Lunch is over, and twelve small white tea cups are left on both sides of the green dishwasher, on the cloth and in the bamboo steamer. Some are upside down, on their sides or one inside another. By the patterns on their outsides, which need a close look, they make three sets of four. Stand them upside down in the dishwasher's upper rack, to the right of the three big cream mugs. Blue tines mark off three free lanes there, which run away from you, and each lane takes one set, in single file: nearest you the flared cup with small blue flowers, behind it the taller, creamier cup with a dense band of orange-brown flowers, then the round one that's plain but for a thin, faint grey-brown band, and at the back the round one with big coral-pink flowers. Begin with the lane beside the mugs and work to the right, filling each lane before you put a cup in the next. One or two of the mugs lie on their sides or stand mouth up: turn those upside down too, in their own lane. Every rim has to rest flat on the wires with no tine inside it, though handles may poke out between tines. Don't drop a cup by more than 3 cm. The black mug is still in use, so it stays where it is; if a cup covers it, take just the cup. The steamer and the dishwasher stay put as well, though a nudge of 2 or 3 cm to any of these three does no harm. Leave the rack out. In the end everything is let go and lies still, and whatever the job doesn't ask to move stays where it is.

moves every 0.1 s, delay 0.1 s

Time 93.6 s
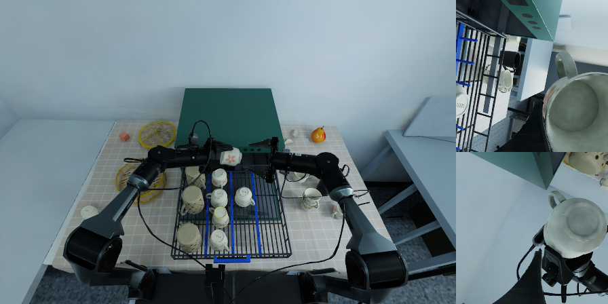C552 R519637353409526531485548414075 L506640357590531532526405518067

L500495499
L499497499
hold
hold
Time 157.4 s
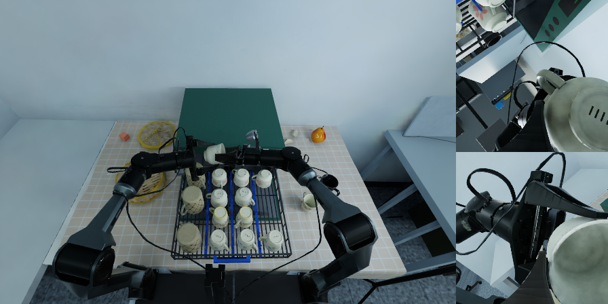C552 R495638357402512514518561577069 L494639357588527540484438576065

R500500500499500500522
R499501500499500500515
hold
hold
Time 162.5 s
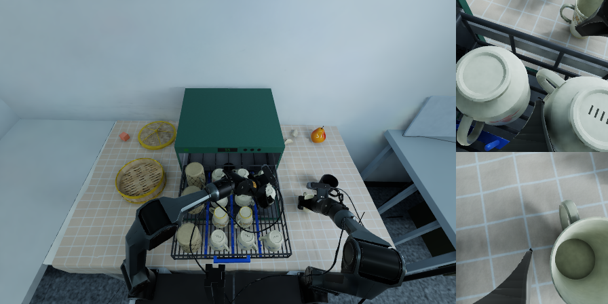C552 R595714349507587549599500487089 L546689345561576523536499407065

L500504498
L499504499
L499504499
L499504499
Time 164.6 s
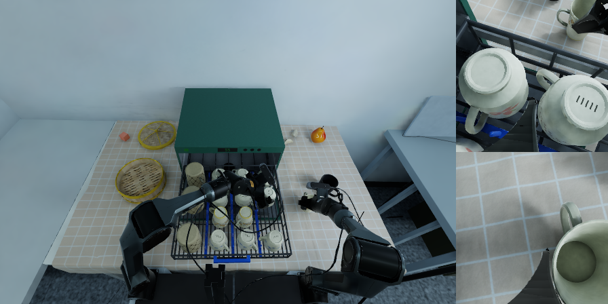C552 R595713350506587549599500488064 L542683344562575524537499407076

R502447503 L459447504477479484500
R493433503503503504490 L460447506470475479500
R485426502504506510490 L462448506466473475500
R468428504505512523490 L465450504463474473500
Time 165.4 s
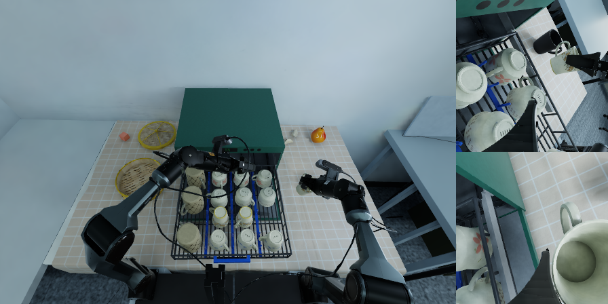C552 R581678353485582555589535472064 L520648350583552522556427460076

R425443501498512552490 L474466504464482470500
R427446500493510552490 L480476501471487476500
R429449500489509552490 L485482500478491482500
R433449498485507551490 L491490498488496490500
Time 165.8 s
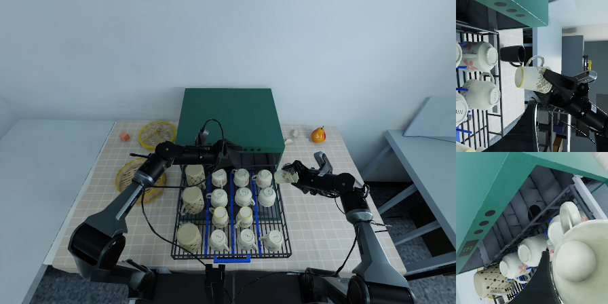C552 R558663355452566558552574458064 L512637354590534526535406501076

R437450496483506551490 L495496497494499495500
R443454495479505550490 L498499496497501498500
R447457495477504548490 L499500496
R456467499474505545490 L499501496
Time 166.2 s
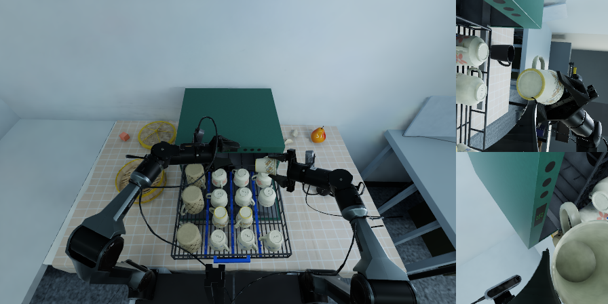C552 R536648355425539553498579439064 L510635354592530527529405509076

R464475502472506542490 L499501496
R476486505476505532490 L499500497
R483492505480504523490
R490495502489502513490
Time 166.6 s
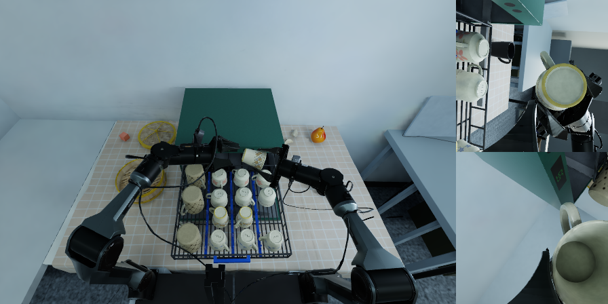C552 R527643357417522551467554423064 L510635353592530525529405509076

R494496500494501507490
R496496498498500504490
R497497498499500503490
R497497498
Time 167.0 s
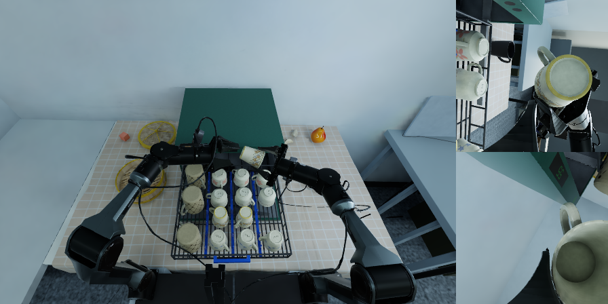C552 R526643358417521551464549421064 L510635353592530525529405509076

R497497497
R498496498
R499497498
R500498499
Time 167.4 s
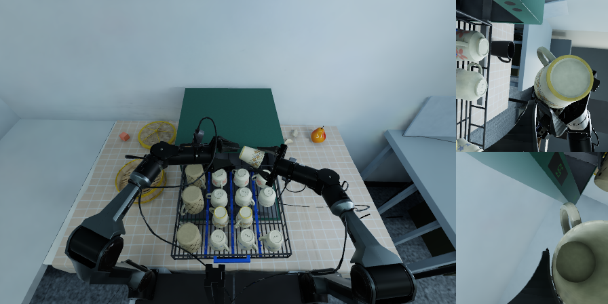C552 R526643358416520551463548421064 L510635353592530525529405510076

R500498499
R500498499
R500499499
R500499499
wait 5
L510504505500501501514
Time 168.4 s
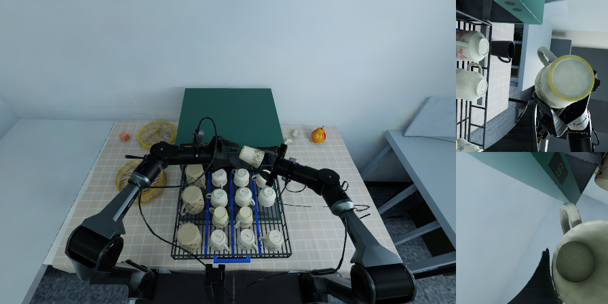C552 R526643358416519551463548421064 L510635353592530525529405510076

L519507509500501501514
L530511513500502501507
L538516514
L536515514
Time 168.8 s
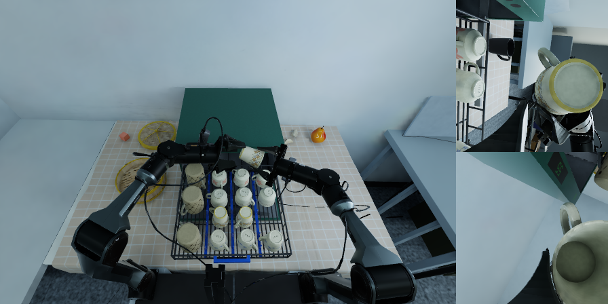C552 R526642357416519551463548421064 L518637355593531522529405510089

L532512512
L519506508
L509502504501500500500
L503500502
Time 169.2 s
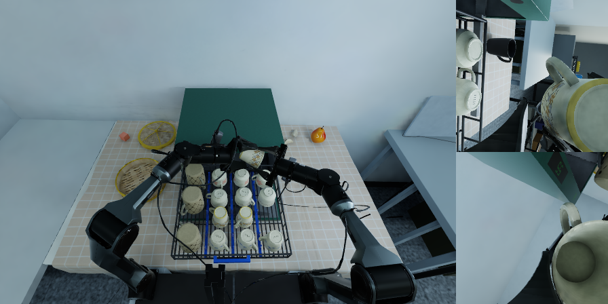C552 R526642357416519551463548421064 L525641356592531522530405510089

L502500502
L502500502
L502500502
L502500502
L502500502
L502501502
L502501502
hold
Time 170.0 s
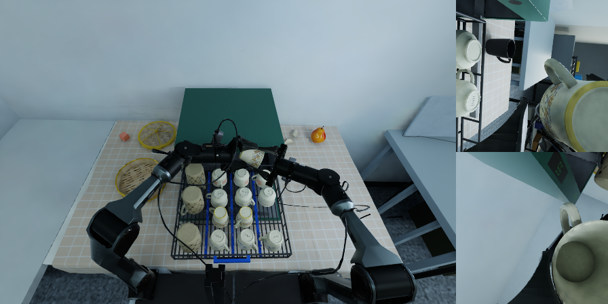C552 R526642357416519551463548421064 L525641357592531522530405510089

hold
hold
hold
L500500500500499500460
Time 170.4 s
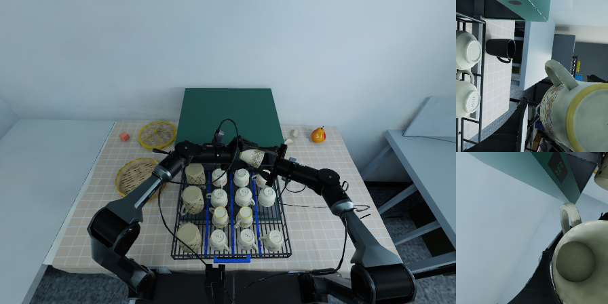C552 R526642357416519551463548421064 L525641357593531522530405509089

L500500500500499500460
L500500500500500500468
L499501500500500500488
L499500500500500500489
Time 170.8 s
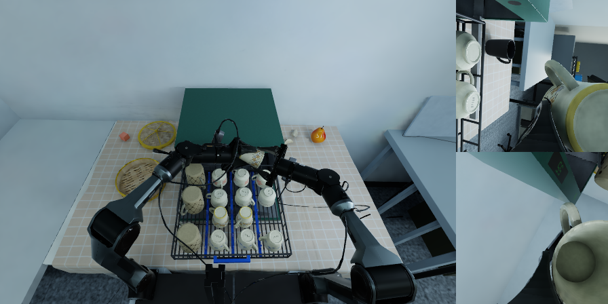C552 R526642357416519551463548421064 L526641357592531522530405509056

L499500500500500500489
L499500500500500500489
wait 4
R500500500500500500522
R500500500500500500522
R500500500500500500515
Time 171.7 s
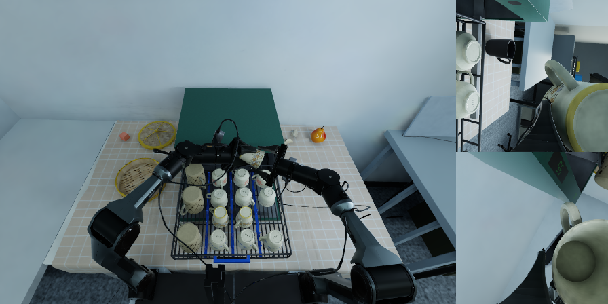C552 R526642357416519551463548421084 L526641357592531522530405509055

hold
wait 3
R507498495501499499500
R513495489
R524494482503498496500
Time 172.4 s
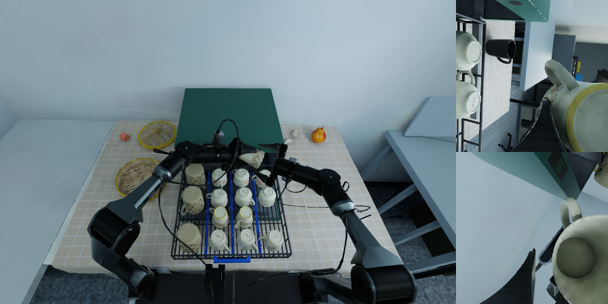C552 R526641356416518551463549421085 L526641357592531522530405509055

R532497478504499493500
R531501476511497483500
R526503475517496475500
R524507481523497466500 L505507492503505505490
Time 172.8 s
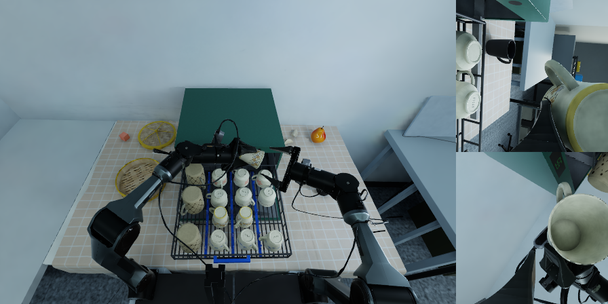C552 R535638349416522550471559425085 L526641357592531522530405509055

R527509488527498461500 L511515483506509509490
R532513493527499457500 L521529471514518518490
R536515495527500455500 L529539462521525525490
R541514496526500454500 L531547458528530529490
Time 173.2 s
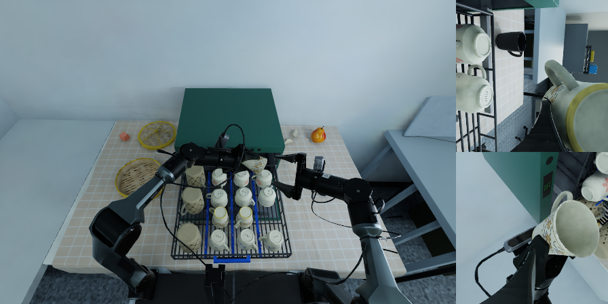C552 R543642342430544555510584446085 L530648349590543512544410493055

R546512498525500454500 L529549458531532530490
R550511498523500453500 L524547462534533530490
R553512498522501453500 L521544466535533529490
R557507498521501452500 L518539472536532527490
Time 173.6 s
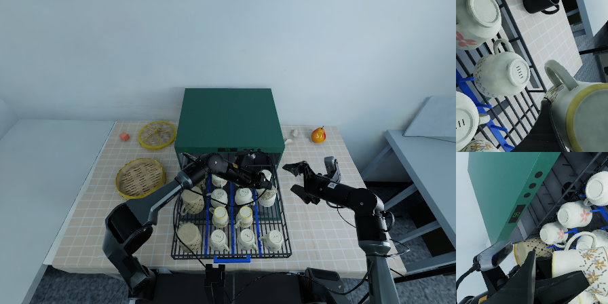C552 R557646339454559566554578468085 L538664334574568500557438447055

R558503498520501451500 L517534476537532526490
R560500497517500450500 L516528481537531523490
R560497496516500450500 L515523484537530522490
R556497496513499451500 L513515489529524516490
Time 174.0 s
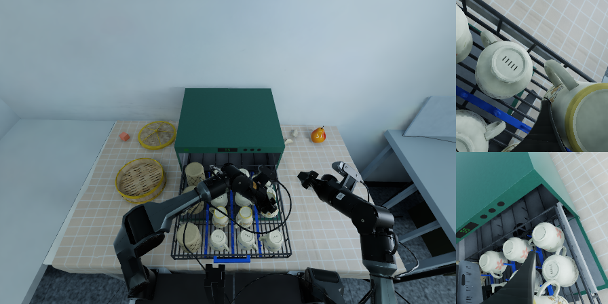C552 R572647337482562576585549480085 L542674326556583504545474415055

R554498497510499453500 L511508493522518511490
R542497498507500463500 L507502498513510506490
R530496499506499472500 L504499501507504502490
R518496501504500484500 L503498503504501500490
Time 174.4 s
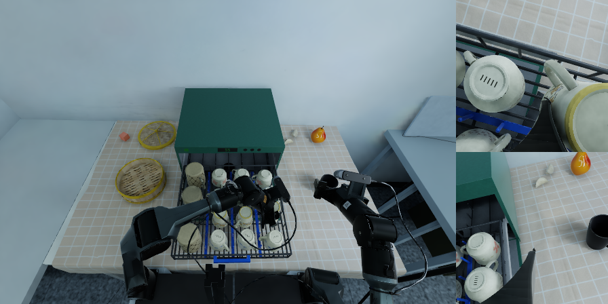C552 R587646334510558581599505485085 L545678323547587512529498404055

R509496502503500491500 L503497503503501499490
R506497503503501495500 L503497503
R505497503503501497500 L503497503
R504498503503501499500 L503498503
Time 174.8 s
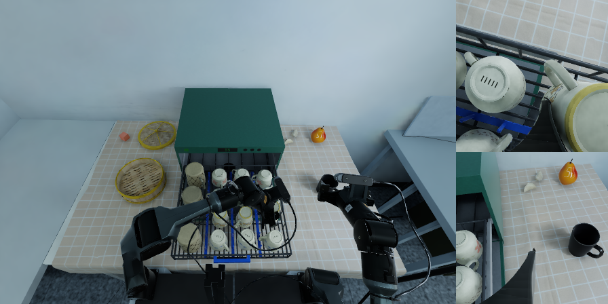C552 R589646333513556582599498486085 L544678323547587512528498404055

R502498503 L503498502
R502498503 L503498501
R501498502 L503498501
L502499500
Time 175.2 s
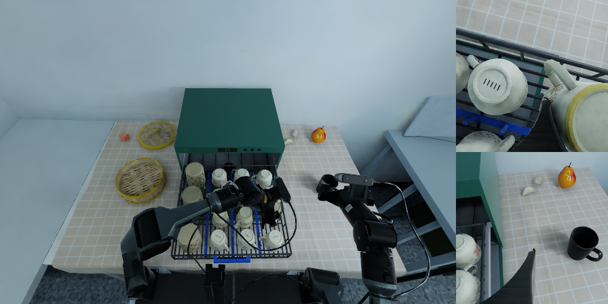C552 R590645334513554583599498485085 L545678323548587514528500404055

hold
hold
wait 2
L500508501500497500490
L500515501500494500490
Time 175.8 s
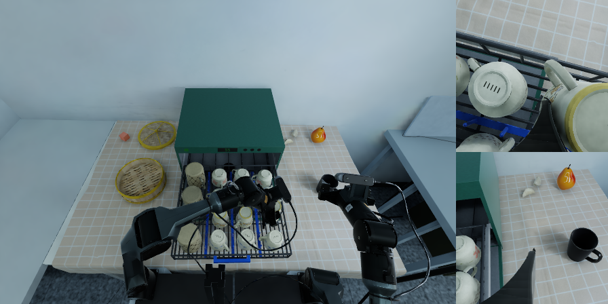C552 R590645334514553584599498485085 L546677323548586514528500404055

L500526501500493500490
L498532500499492501490
L498530500499495501490
L498526500499497500490
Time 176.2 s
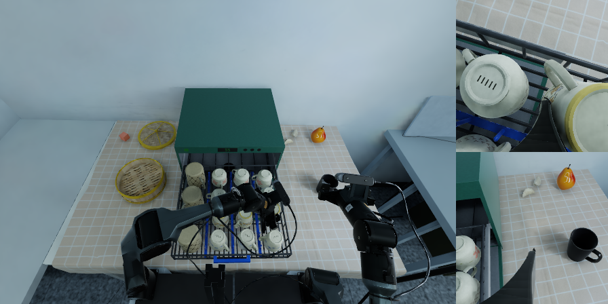C552 R590645334514553584599498485085 L546686324547586518534500406055

L498517499
L498510499499499501490
L498505500
L498503499
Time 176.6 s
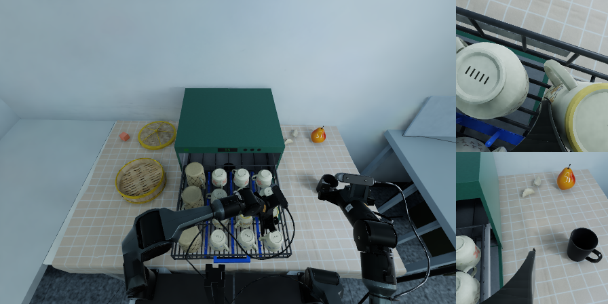C552 R590645334514553584599498485085 L546689324547586518534501406055

L498502499
L498501499
L498501499
L498501499
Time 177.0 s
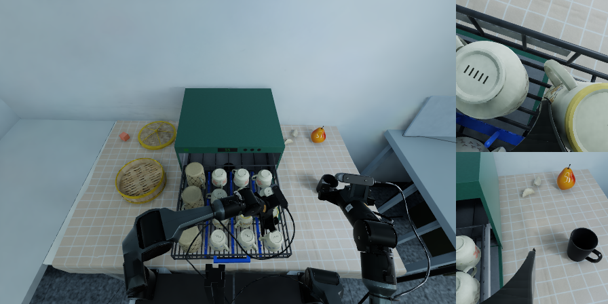C552 R590645334514553584599498485085 L546690324547586518535500406055

L498501499
hold
hold
hold
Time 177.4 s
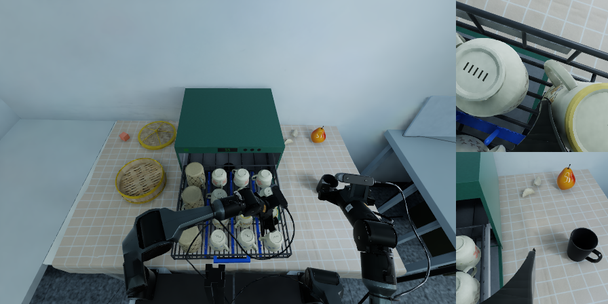C552 R590645334514553584599498485085 L545690323546587517535500406055

L500500500500500500514
L500500500500500500512
L500500500500500500508
hold
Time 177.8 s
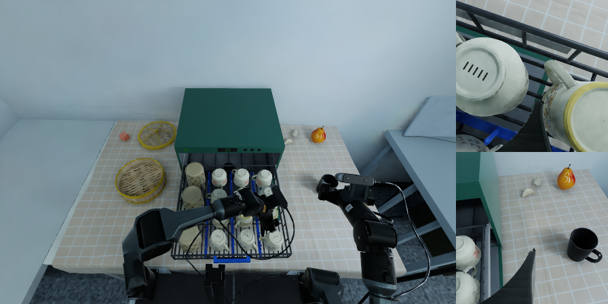C552 R590645334514553584599498485085 L545690323546587517535500406066

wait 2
L493491501500499500500
L486481502500498500500
L474467503500497500500
L465459503501496500500
